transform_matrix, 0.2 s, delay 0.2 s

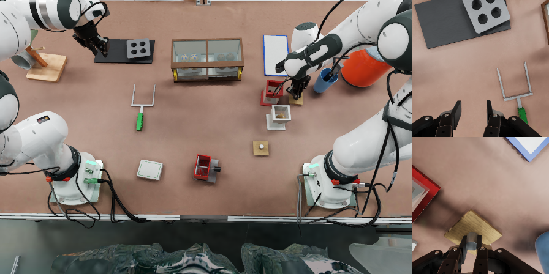R 357 -445 31, -27 -21 -94, 62 -79 0, 18. L 427 416 241, 0 0 -100, -25 -97 0, 41. Camera -234 -27 1034, 36 1 -93, 1 -100 -1
right matrix: 0.739 0.617 -0.271 0.357 0.579 -0.787 -0.212 -0.445 -0.344 0.000 -0.939 0.031; gripper: 0.018
left matrix: 0.968 -0.250 0.000 0.427 -0.250 -0.968 0.005 0.416 -0.001 -0.005 -1.000 0.241; gripper: 0.041

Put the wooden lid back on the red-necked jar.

right matrix: 0.736 0.620 -0.272 0.358 0.583 -0.784 -0.211 -0.440 -0.344 -0.003 -0.939 0.136; gripper: 0.000
left matrix: 0.968 -0.250 0.001 0.427 -0.250 -0.968 0.005 0.416 -0.001 -0.005 -1.000 0.241; gripper: 0.040
